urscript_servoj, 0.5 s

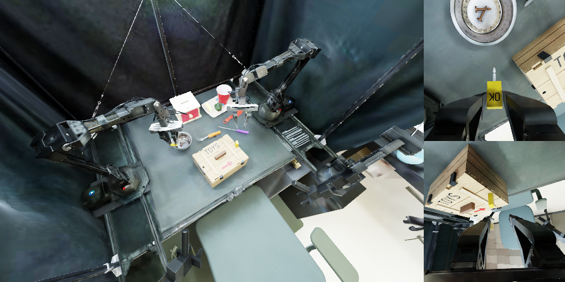R joints -9 -19 37 40 62 97, -82 -156 183, -52 30 -80, -51 -86 1, 31. L joints 15 -11 23 -17 78 -39, 7 180 173, -29 -4 -95, -52 -83 20, 19. Camera -434 216 837, 45 -26 -85, -50 -87 0
servoj([-0.1570, -0.3243, 0.6373, 0.6965, 1.0824, 1.6855]) # right
rq_move(129) # right
servoj([0.2533, -0.1895, 0.4074, -0.3046, 1.3678, -0.6866]) # left
rq_move(178) # left

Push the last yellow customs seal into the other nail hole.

rq_move(123) # right
servoj([0.1126, 0.0164, 0.2066, -0.4840, 1.4856, -0.9612]) # left
rq_move(255) # left
